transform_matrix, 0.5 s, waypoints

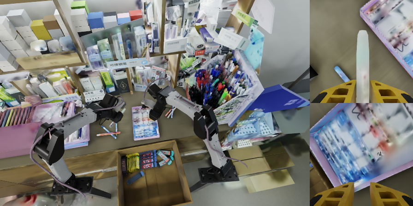R 340 -61 107, -7 35 -94, 86 -46 -23, 16. L 367 151 101, 36 -27 -89, -59 -81 1, 13. Camera -144 -43 997, 55 -3 -83, -7 -100 -1
right matrix: 0.511 0.857 -0.069 0.340 0.818 -0.459 0.348 -0.061 0.266 -0.234 -0.935 0.107; gripper: 0.016
left matrix: 0.723 -0.590 0.360 0.367 -0.523 -0.807 -0.273 0.151 0.452 0.009 -0.892 0.101; gripper: 0.013

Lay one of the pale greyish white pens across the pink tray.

right matrix: 0.938 0.283 0.200 0.392 0.210 -0.923 0.321 -0.137 0.275 -0.259 -0.926 0.107; gripper: 0.017
left matrix: 0.216 -0.960 0.177 0.404 -0.822 -0.276 -0.497 0.019 0.527 -0.039 -0.849 0.099; gripper: 0.000
